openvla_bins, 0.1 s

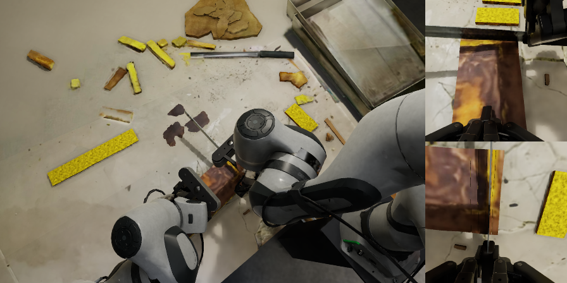R 117 125 884, 11 45 89, 69 -67 25, 17. L -26 154 879, 37 -4 93, 66 72 -23, 1. Camera 943, 0 -31 -95

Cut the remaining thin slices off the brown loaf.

127 128 129 128 128 128 0 128 128 128 128 128 128 1
